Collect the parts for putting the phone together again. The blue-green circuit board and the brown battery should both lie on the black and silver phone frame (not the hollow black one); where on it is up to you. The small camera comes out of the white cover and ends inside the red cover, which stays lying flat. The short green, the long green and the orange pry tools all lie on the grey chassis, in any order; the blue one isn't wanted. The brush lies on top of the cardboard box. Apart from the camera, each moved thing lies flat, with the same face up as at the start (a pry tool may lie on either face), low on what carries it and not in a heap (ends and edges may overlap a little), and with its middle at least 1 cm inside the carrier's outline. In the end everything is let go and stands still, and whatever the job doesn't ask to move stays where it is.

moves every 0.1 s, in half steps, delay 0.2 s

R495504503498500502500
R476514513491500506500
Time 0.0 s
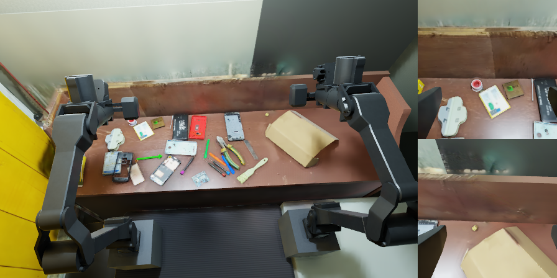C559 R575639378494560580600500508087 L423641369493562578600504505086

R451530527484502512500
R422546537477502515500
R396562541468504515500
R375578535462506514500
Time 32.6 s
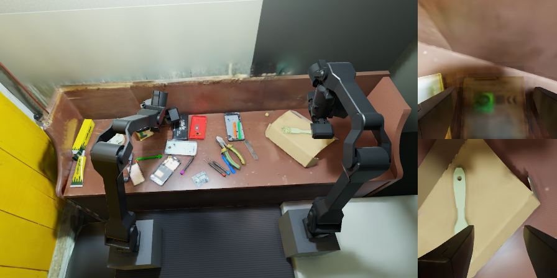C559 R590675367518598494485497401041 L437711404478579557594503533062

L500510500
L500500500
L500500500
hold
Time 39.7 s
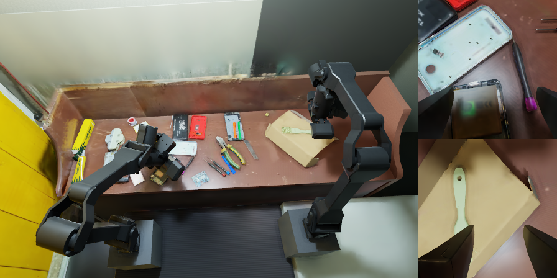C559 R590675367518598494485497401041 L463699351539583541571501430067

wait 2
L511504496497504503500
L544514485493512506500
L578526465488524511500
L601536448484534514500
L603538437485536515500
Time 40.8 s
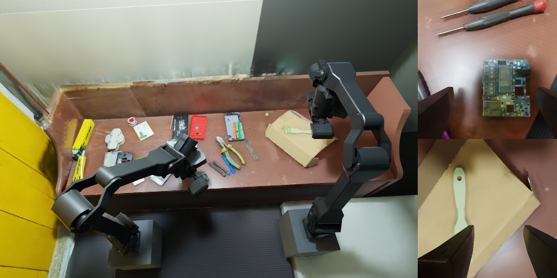C559 R590675367518598494485497401041 L488708335535592519547500412067

L500500502
hold
hold
hold
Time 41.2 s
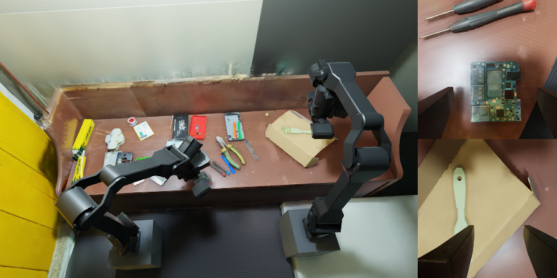C559 R590675367518598494485497401041 L488708335535592518547499412067

hold
L502502500500498500490
L506504501500496500490
L507508503
L505506503
L502506502
L502506502
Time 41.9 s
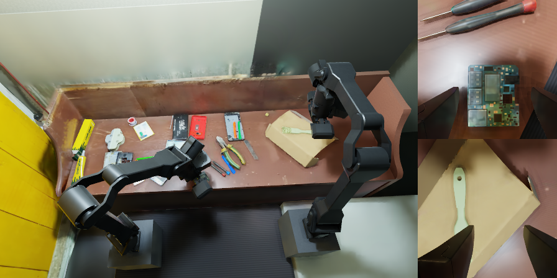C559 R590675367518598494485497401041 L489709335535592518548499412058

L500510500
L500508500
L500510500
L500510500
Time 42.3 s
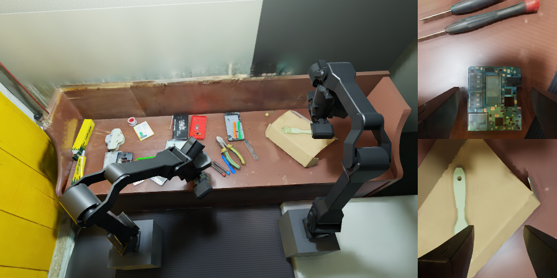C559 R590675367518598494485497401041 L489711335535592518548499412057

L500512500
L500510502
L498510500
L500500500
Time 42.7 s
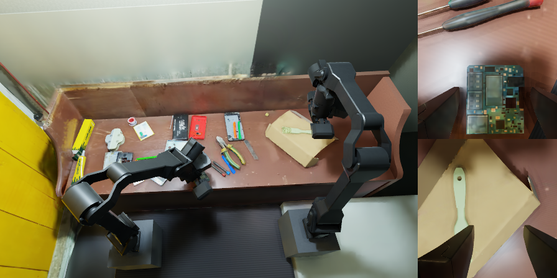C559 R590675367518598494485497401041 L489712336535592518548499412057

L500500500
L500500500
L498498498
hold
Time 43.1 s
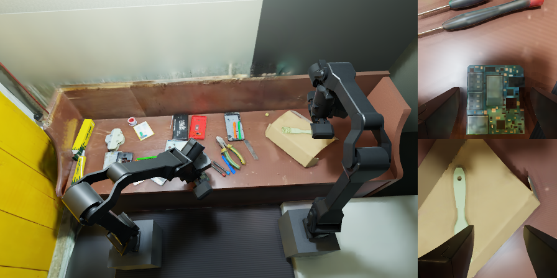C559 R590675367518598494485497401041 L489712336535592519548499412057

hold
hold
hold
L500498500500500500460
